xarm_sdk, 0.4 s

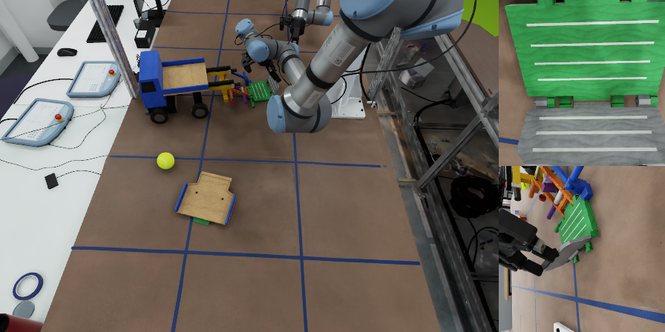R 203 -219 104, 16 83 -53, -9 -53 -85, 87. L 285 -63 87, -51 -13 -85, 24 -97 0, 77. Camera 379 1118 998, 2 -57 -82, -100 -3 0
right.set_servo_cartesian([203.2, -219.3, 104.4, -122.2, -0.7, -10.4])
right.set_gripper_position(846)
left.set_servo_cartesian([285.4, -62.7, 86.8, -180.0, 31.6, 13.9])
left.set_gripper_position(744)

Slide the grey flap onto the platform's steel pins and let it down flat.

right.set_servo_cartesian([203.3, -219.5, 104.3, -122.2, -0.7, -10.4])
right.set_gripper_position(847)
left.set_servo_cartesian([266.2, -66.7, 73.7, -179.9, 31.7, 14.0])
left.set_gripper_position(361)
